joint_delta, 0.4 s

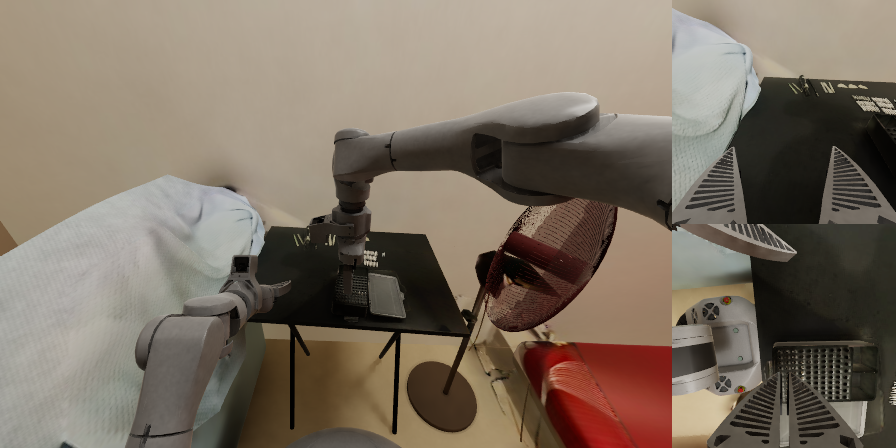R joints 26 -6 -110 -64 42 -61 59, 419 -8 91, 0 0 -100, 99 -14 0, 7. L joints 81 -1 2 -136 1 67 1, 441 216 83, 84 0 -54, 0 -100 0, 119. Base. Camera -116 26 598, 86 0 -50, 0 -100 0

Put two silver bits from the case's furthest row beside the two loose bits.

R500500500500500500500501 B519506500
